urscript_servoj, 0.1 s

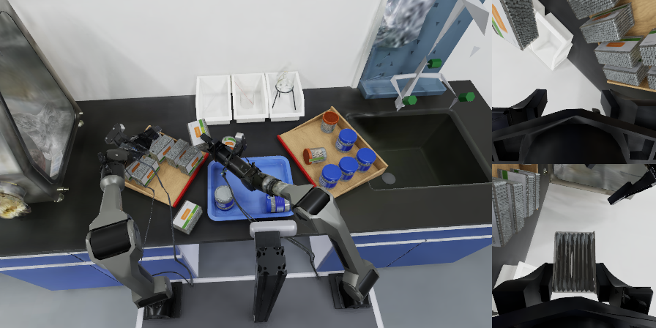R joints 42 132 -92 -3 -35 83, 476 151 204, 71 70 2, -14 11 98, 46. L joints 16 95 -71 -58 30 19, 474 339 240, 83 -20 -52, -25 71 -66, 72. Camera -174 33 1032, 55 -2 -83, -5 -100 -1
servoj([0.7396, 2.2956, -1.6101, -0.0529, -0.6137, 1.4463]) # right
rq_move(118) # right
servoj([0.2829, 1.6607, -1.2422, -1.0073, 0.5226, 0.3332]) # left
rq_move(39) # left

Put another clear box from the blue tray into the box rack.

servoj([0.7396, 2.3055, -1.6669, -0.0631, -0.6576, 1.5833]) # right
rq_move(170) # right
servoj([0.2863, 1.6724, -1.2766, -1.1434, 0.6929, 0.3810]) # left
rq_move(38) # left
